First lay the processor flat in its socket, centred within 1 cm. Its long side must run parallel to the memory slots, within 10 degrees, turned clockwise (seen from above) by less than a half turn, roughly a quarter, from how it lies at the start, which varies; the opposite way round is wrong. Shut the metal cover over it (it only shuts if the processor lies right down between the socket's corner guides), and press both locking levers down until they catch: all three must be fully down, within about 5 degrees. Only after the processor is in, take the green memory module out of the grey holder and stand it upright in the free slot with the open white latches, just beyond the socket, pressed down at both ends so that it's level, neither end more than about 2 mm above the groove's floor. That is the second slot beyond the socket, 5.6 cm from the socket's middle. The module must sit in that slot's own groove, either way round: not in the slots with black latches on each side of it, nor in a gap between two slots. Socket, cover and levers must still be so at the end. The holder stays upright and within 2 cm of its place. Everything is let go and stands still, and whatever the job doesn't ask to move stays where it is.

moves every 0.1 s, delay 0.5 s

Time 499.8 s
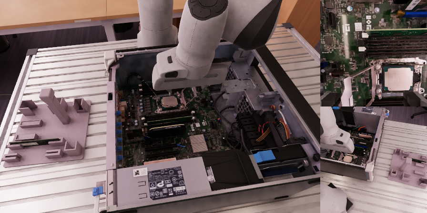C554 R516617350497599515401499485073e555499432

R470491498506500504500
R471492498506500504500e509505479
R472494498507499504500e510506478
R473496497507499504500
R473497496507499505500
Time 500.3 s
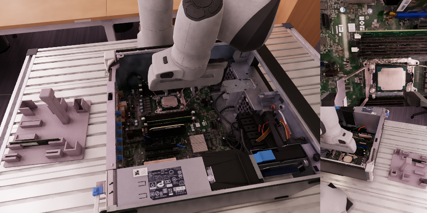C554 R511616349496599517401498486073e556500430

R473499496507499505500
R474501496507499505500
R477502501507499504500
R480503505507499504500
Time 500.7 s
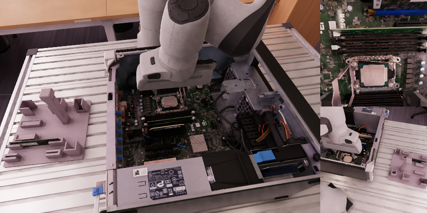C554 R503615348494598521401497486073e559501424

R486504513507499503500e505507492
R491505520507499503500e504506502
R493504522506498503500
R493503523505498504500
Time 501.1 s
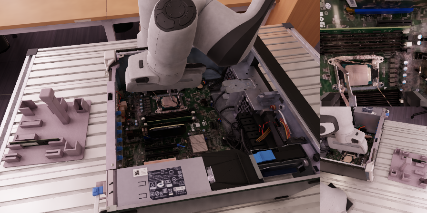C554 R496615347491596525401495486073e562503417

R494502521504499503500
R495501518503499503500
R497500514502499502500
R497500512
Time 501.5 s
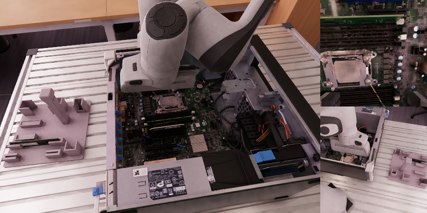C554 R494617350491595530401495487073e563505413

R498499509e501503511
R499499508e501503510
R499499507
R498499506
